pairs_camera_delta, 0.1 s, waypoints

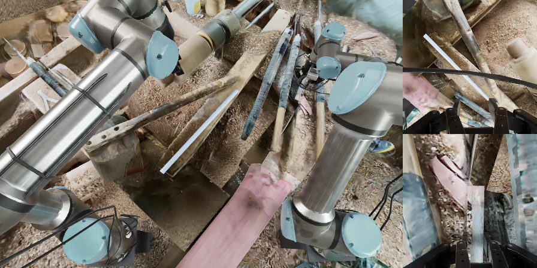R 481 -236 1138, 2 41 91, -91 -36 19, 29. L -70 -211 738, 29 36 89, -18 -89 42, 52. Camera 968, -2 -42 -91

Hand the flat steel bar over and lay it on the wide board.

R: position x=+0 y=-3 z=-6 rotation rx=-0.1 ry=-0.8 rz=-1.7 grip=-29 | L: position x=+1 y=+1 z=+0 rotation rx=+0.0 ry=+0.0 rz=+0.1 grip=-1
